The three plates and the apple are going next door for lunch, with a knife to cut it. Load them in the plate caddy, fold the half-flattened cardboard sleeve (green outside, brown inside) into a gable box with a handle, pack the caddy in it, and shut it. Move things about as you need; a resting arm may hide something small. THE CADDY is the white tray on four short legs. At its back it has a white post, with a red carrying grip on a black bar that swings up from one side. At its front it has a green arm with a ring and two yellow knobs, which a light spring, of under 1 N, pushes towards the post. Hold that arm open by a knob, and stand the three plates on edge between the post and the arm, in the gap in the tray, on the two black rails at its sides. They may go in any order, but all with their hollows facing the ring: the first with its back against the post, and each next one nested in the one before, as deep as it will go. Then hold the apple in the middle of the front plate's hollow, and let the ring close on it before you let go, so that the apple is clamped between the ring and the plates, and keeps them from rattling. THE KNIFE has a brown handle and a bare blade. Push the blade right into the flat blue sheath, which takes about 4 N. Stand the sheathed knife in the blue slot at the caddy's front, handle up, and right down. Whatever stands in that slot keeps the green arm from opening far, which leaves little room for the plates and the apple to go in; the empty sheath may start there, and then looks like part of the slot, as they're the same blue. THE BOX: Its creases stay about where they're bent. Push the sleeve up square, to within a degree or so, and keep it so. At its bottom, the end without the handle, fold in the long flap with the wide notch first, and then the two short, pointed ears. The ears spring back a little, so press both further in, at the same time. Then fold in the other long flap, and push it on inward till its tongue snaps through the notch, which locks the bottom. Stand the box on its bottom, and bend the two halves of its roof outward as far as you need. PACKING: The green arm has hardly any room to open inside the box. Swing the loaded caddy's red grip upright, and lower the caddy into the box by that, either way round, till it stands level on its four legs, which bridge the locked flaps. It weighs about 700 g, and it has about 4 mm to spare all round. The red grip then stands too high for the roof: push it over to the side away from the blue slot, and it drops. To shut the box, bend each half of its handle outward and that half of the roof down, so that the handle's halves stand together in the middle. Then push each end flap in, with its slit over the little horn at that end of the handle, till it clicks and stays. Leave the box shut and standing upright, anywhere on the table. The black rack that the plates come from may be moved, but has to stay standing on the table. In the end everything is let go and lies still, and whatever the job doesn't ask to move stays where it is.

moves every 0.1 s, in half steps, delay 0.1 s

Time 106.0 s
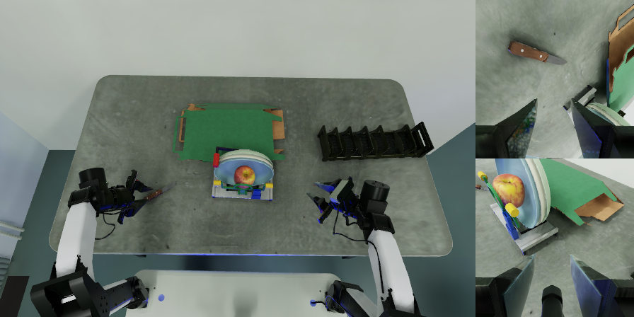C564 R562704327438552558567498574039 L432717322550578538529444578039

R489498492498494505500 L480512497472460490500
R489498492500494504500 L480512497473460491500
R489496492500494504500 L480514497471460492500
R489498492498494505500 L479514495471460492500
R489498492497494504500 L479514495473460491500
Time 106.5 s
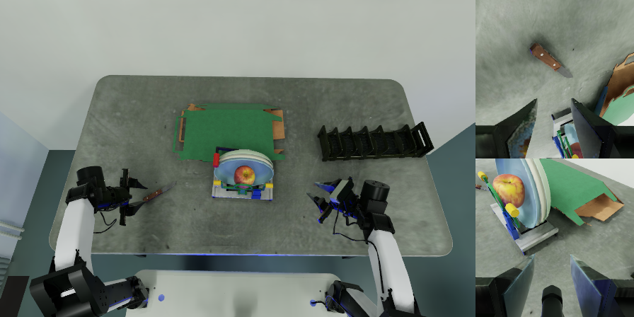C564 R562704327438552558567497574039 L429718322545581536502458591039

R489498492497494504500 L479514495473460491500
R489498492497494504500 L479514495473460491500
R489496492500494504500 L479514495471458492500
R490496494500494504500 L480514492471458492500
R490496494500494504500 L480514492474460493500
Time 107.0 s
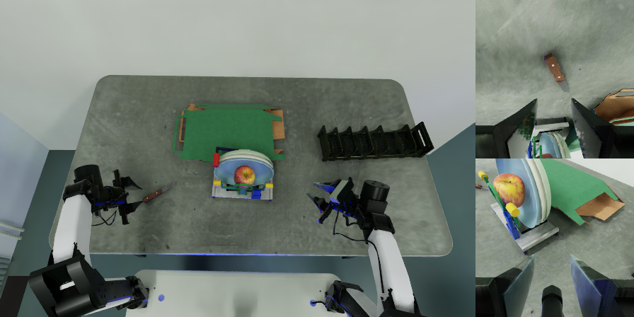C564 R562704327438552558567498574039 L426720322541585534472476593039

R489496492500494504500 L481514494475462495500
R489496492500494504500 L486512494480472497500
R489498492500494504500 L487512493480472497500
R489498492498494505500 L485512492479468495500
R489498492497494504500 L486510491480474497500
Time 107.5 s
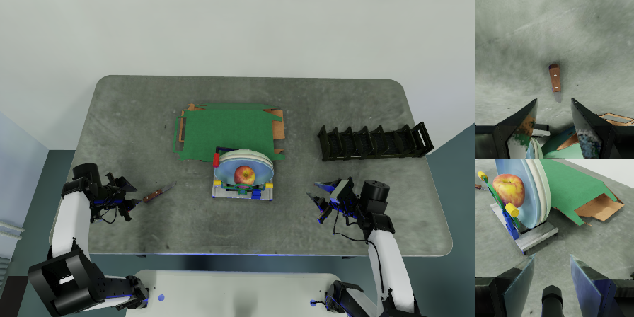C564 R562704327438552558567497574039 L423721323537587531449491585039

R489498492497494504500 L491508491487484498500
R489498492497494504500 L496506493491494500500
R489496492500494504500 L498506492494496501500
R489496492500494504500 L498506492
R490496494500494504500 L498506492
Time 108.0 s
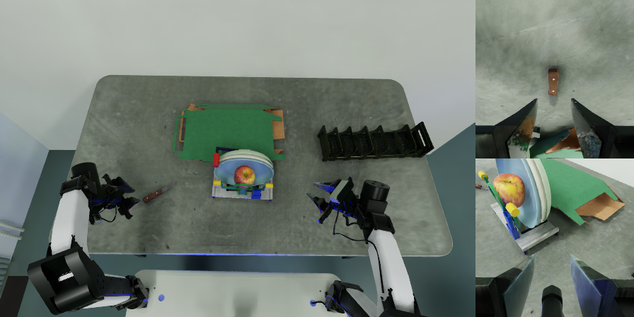C564 R562704327438552558567498574039 L422722323536588530441496581039

R489496492500494504500 L498506492
R489496492500494504500 L498506492
R489498492497494504500 L498506492
R489498492497494504500 L499504494
R489498492497494504500 L500504496
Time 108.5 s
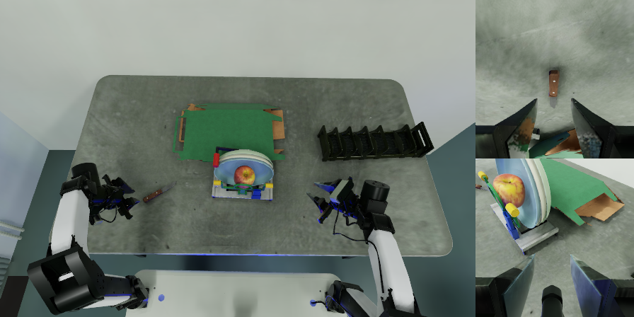C564 R562704327438552558567498574039 L422722322535589530441496580039

R490496494500494504500
R490496494500494504500
R490496494500494504500
R489496492500494504500
R489496492500494504500
R492498493
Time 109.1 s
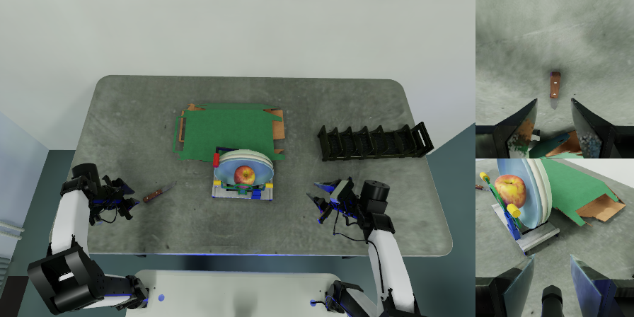C564 R562704327437552558567498574039 L422722322535589529441497580039

R493498495
R493498495
R493498495 L508526507500502500500
R493500495 L515546512
R493500495 L515548517502504499500
R493500495 L510536520
R495500496 L509530518
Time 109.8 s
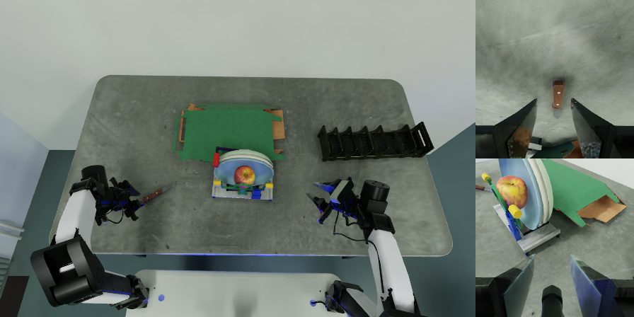C564 R562704327436551558566498575039 L424730323536589527442499581039

R495500496 L509524513
R495500496 L506520512
R495500496 L505516509
R495500496 L504514507501502502500
R495500496 L504514507
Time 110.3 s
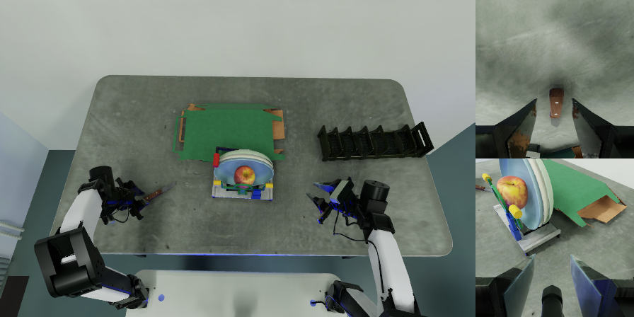C564 R562704327436551557566498575039 L426735325536589527442498582039

R495500496 L504514507
R496502497 L505514506
L504510507
L503504505
hold
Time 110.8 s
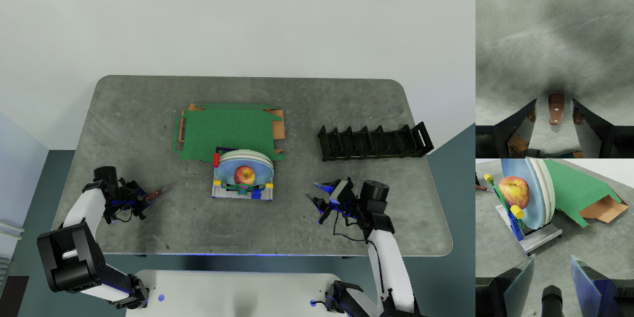C564 R561704326435551557566499576039 L427738326536589527443498582039

L499500503502500499461
L499500503502500499461
L501500502502500499476
L501500502500500500484
L501500502500500500484
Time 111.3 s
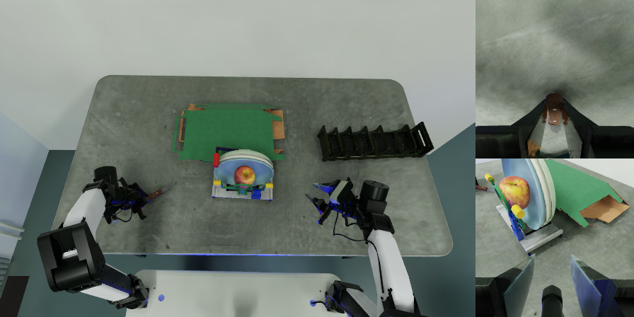C564 R561704326435551557565499576039 L427738326536589527443498582017

L500500500500500500484
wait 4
L489456492
L476412483
L492390484502508504490
L517394485502516508490
L534428487502522512490
L535458489503524514490
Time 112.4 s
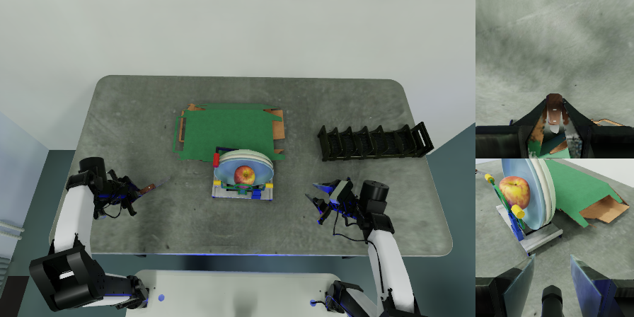C564 R561704326435551557565499576039 L427717324533590528449493585017

L537476490503528519490
L541476492507532521490
L545474495508534525490
L545476495508536525490
L545476495509536527490
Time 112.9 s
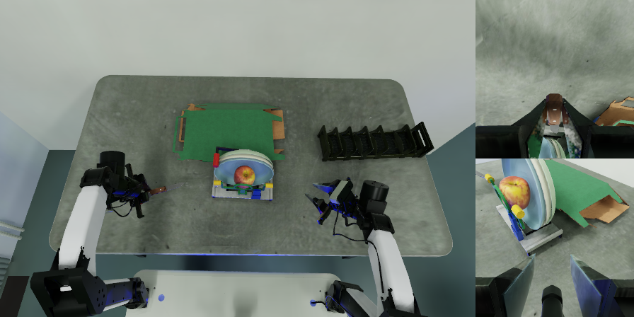C564 R561704326435551557565499576039 L436713322525594524471484594017

L545476495509536527490
L545476495511536526490
L545476495511536526490
L546476497511534526490
L546476497511534526490
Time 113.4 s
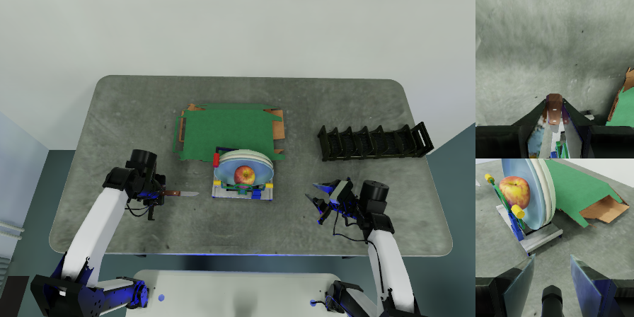C564 R561704326435551557565499576039 L449707320512596525507474596017

L546476497511534526490
L546478497512536528490
L546476498514536527490
L546476498516534526490
L548476497516534526490
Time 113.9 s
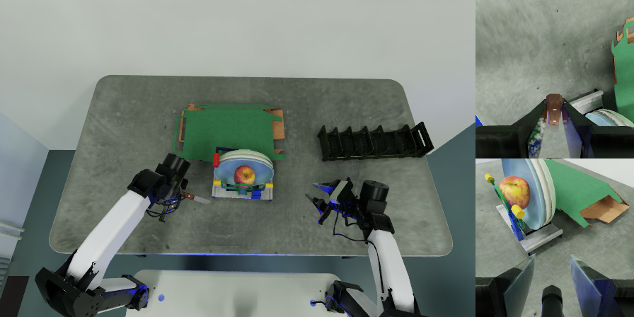C564 R561704326435551557565499576039 L461702319501595532539470587017

L548474497516534526490
L549474499517534525490
L549474499517534525490
L549474499518534527490
L549474499518534527490
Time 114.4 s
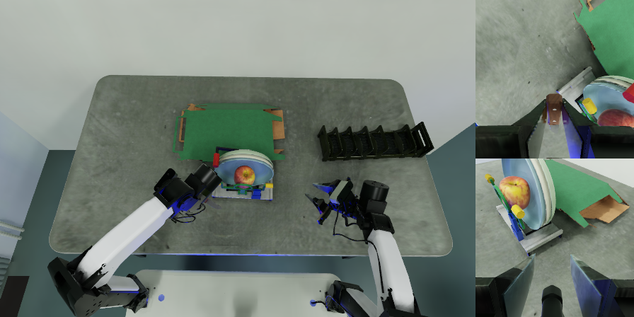C564 R561704326435551557565499576039 L474697317494589545567470568017

L549474499517534525490
L550474501519534524490
L554472499522534525490
L558470499522534525490
L561468500524532524490
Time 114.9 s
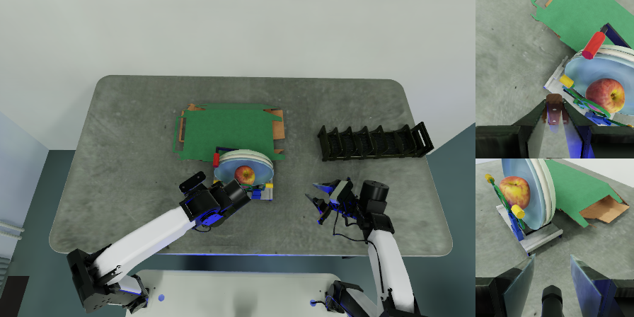C564 R561704326435551557565499576039 L487692316493581559587477543017

L561468500525532523490
L561468500527532522490
L564466501529532521490
L564466503529532521490
L566466502526532520490
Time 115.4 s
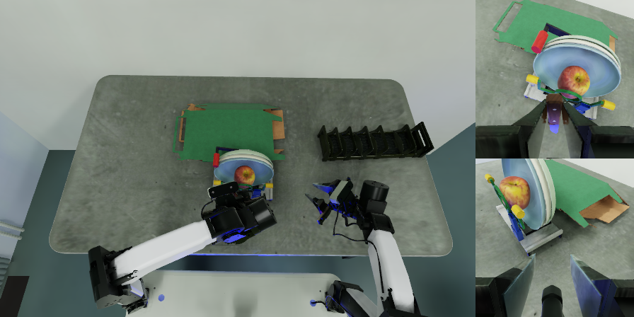C564 R561704326435551557565499576039 L502686315498567574598487514017

L564470505525528518490
L558472508524526517490
L553480524521522514490
L547486534517518511490
L535492529511512508490
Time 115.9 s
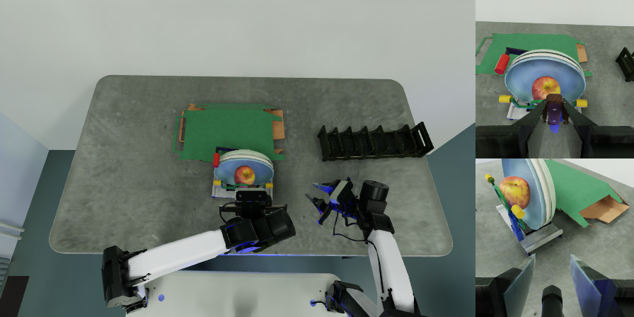C564 R561704326435551557565499576039 L515682318506555583600499493017

L522496529506506503490
L514498531
L513502529
L513502525
L513502520
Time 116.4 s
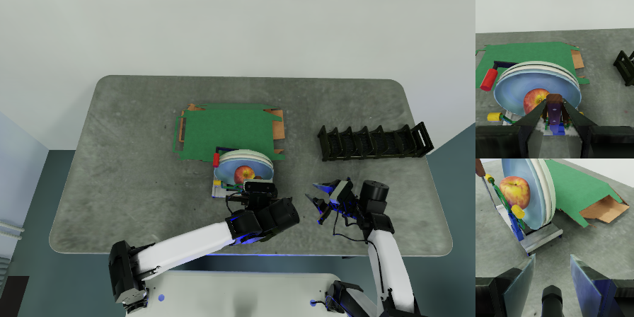C564 R561704326435551557565499576039 L517683324506554584600502492017

L513500516
L511500517
L511500517
L511502517
L510500511
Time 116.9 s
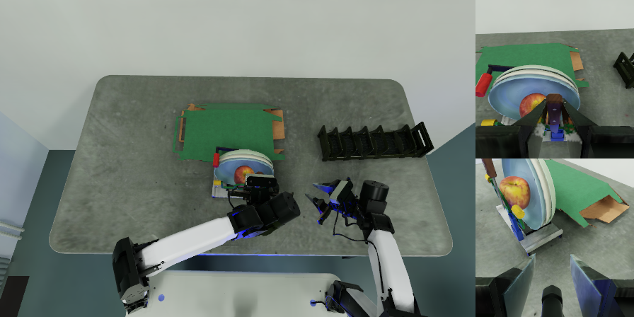C564 R561704326435551557565499576039 L518683327507554584600502491017

L509498504
L508496503
L507498501
L507498501
L505498502
L505498502
L507498501
L507498501
L507498501
L505498502
L505498502
L505498502
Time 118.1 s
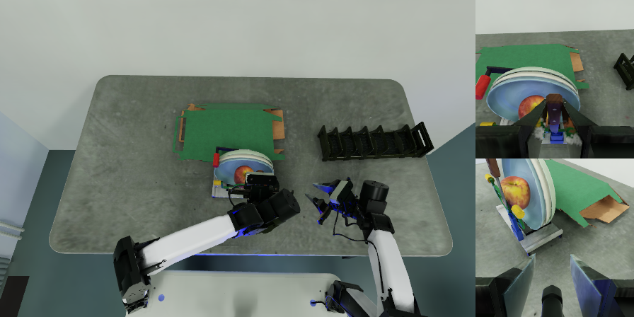C564 R561704326435551557565499576039 L519683328507553584600501491017

L505500502
L505500502
L507504501
L508508503
L508510503
L508512503
L508508503
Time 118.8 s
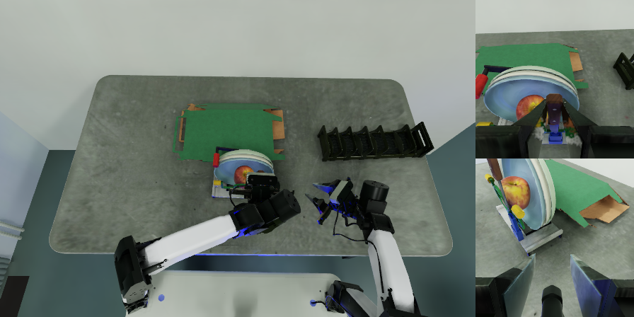C564 R561704326435551557565499576039 L519685328507553584600501491017

L505504502
L504508500
L504514500
L505518502
L505516502
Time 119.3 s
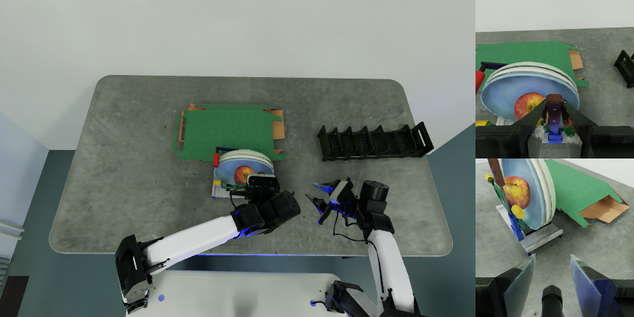C564 R561704326435551557565499576039 L519688328507554584600502491017

L505516502
L505518502
L503532501
L501544502
L499548503500500496490
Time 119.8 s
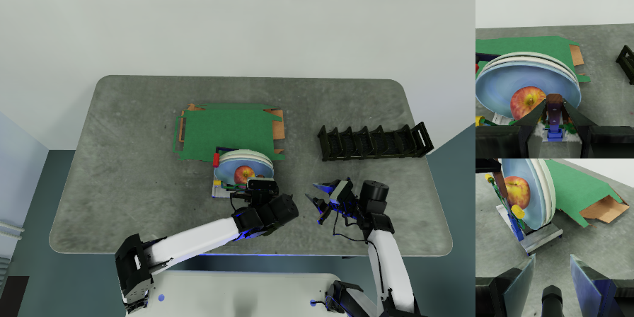C564 R561704326435551557565499576039 L519693328507554584600502491017

L502542504
L502532504
L503528501
L503528501
L503530501
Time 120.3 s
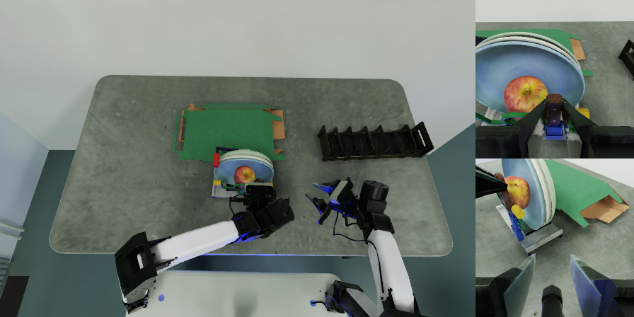C564 R561704326435551557565499576039 L519701328508552585600499492017

L503522501
L503520501
L502522499
L502524499
L503526501
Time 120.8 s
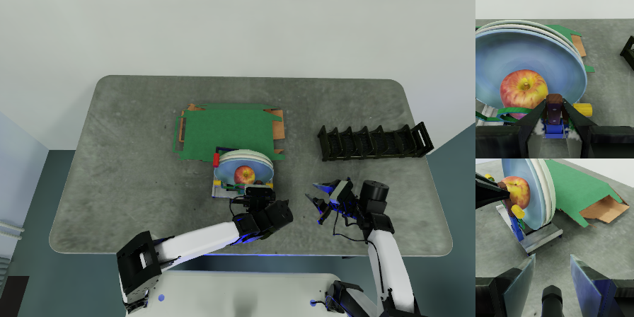C564 R561704326435551557565499576039 L519704328508552585600499492017

L503524501
L503522501
L502522499
L502522499495502503490
L502522499495502503490
L502522499494502501490
L500522500494502501490
L500522500495502503490
L502522499495502503490
L500522500494502501490
L500522500494502501490
L502522499494502501490
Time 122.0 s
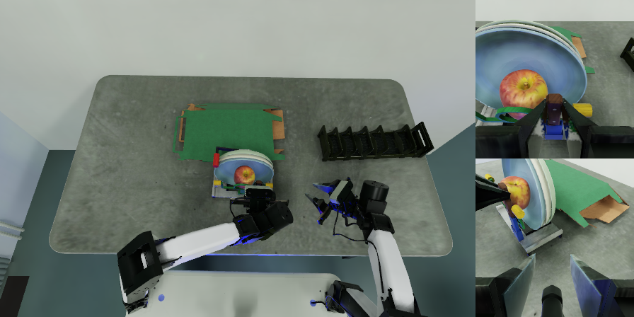C564 R561704326435551557565499576039 L519704329507551586600499492016

L502522499494502501490
L500522500494502501490
L500512500494502501514
L500500500494502501513
L500502500495502503510
L501496502
L500480478
L498464454
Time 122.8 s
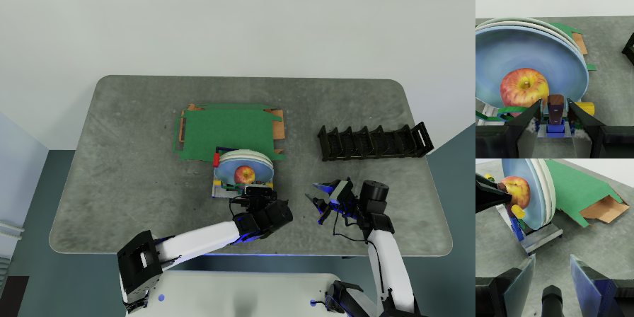C564 R561704326435551557565499576039 L519705328507554584600501491028

L495450439
L470456450499496498500
L444468462496494500500
L441478472496494500500
L436484477496494500500
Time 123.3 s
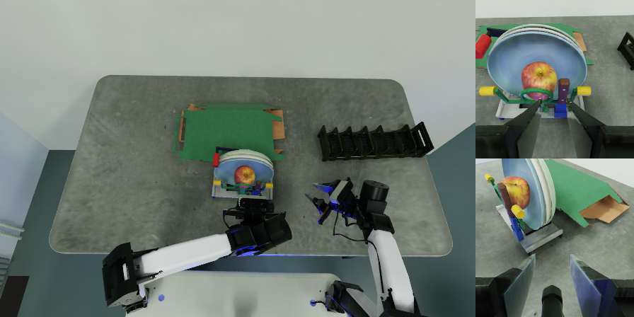C564 R561704326435551557565499576039 L512695316506556583600500492028

L432488477496496500500
L427486477494496501500
L426490480493496499500
L425494481493496499500
L425496482493494499500
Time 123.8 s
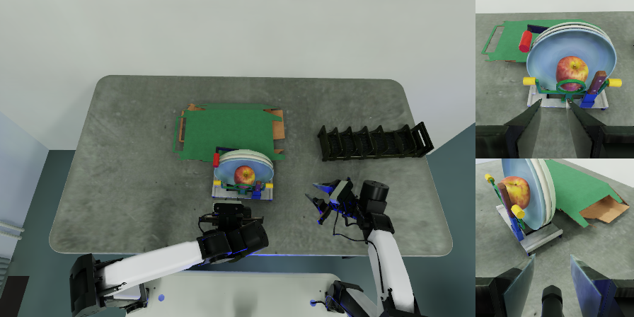C564 R561704326435551557565499576039 L497693311504559581600501495028

L426500487493494499520
L425506490492492497520
L426506491492492497511
R481490494501512502500 L427510493492492497500
R462480488504522503500 L425512494493492499500
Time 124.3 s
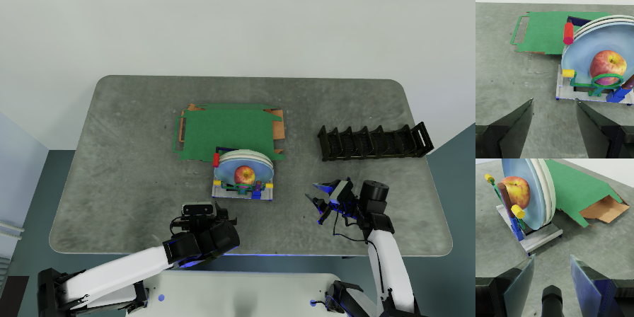C564 R559704325436551557566499575039 L477693308499564577600500502048

R454472490506530503500 L426514496493494499500
R459474494505534506500 L426514496495494498500
R461474495505536506500 L426514496495494498500
R462474497505538506500 L428512497495494498500
R465474498505536506500 L429512498495494498500
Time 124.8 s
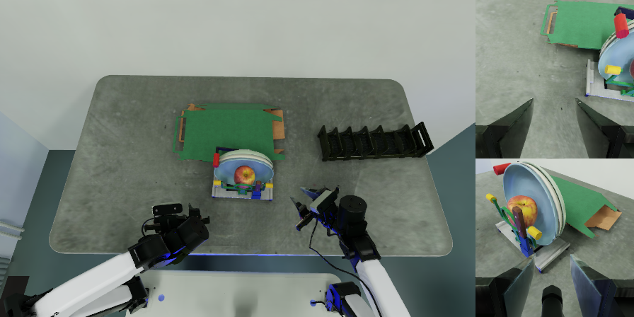C564 R546698321447546572580497560039 L458697307494567574600499509048

R466476500505536504500 L428512497494494497500
R466476500505536504500 L431512498494494497500
R465474502504536500500 L431512498495496498500
R466472509504534495500 L431512498495496498500
R466476509503532494500 L432510499495496498500
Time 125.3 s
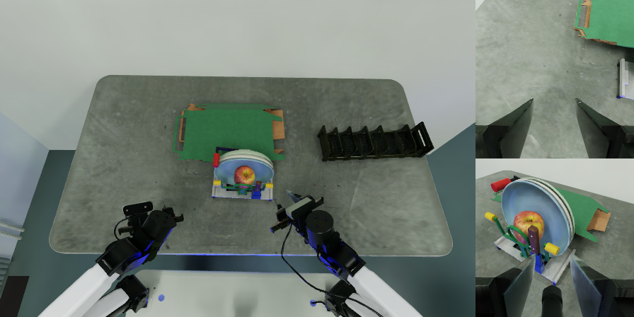C564 R536694318462545581589495545039 L441700307489571569598499517048

R465484511501530488500 L435510500495498498500
R465488516498528483500 L435512500495498498500
R465490516495526482500 L435510500496500497500
R465492516496524479500 L435510500497500499500
R465494518497522477500 L436508502497500499500
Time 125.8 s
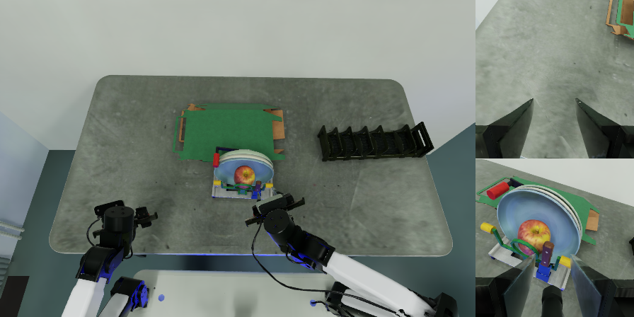C564 R524692320482550585594484530039 L422704305484576563597499526048

R465496518498522474500 L437508504499500498500
R465496516500520473500 L435506505499500498500
R465496516501518472500 L435506505500502500500
R466496518504518473500 L433506506500502500500
R456496520508518467500 L462498509
